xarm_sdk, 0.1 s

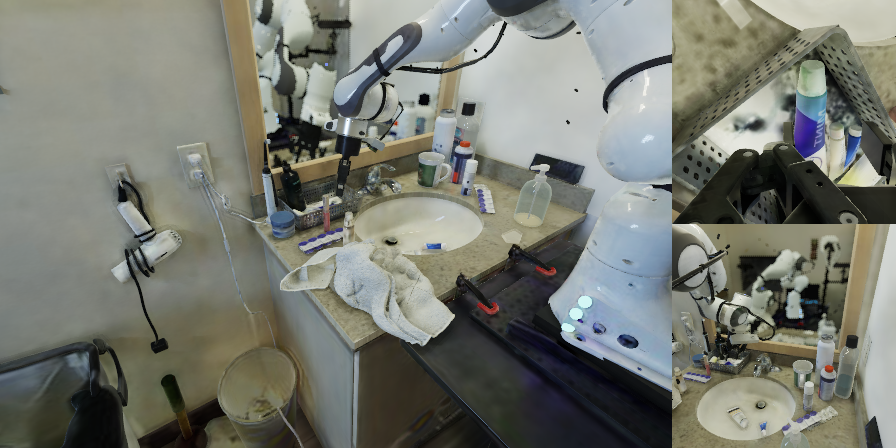R 665 111 73, -7 27 -96, -79 57 22, 52. Camera -99 616 512, 72 -46 -52, -55 -84 -1
arm.set_servo_cartesian([664.9, 110.9, 72.5, 167.1, 9.9, -128.2])
arm.set_gripper_position(509)

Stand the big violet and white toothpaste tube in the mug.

arm.set_servo_cartesian([670.5, 119.8, 42.5, 167.8, 10.4, -128.4])
arm.set_gripper_position(503)
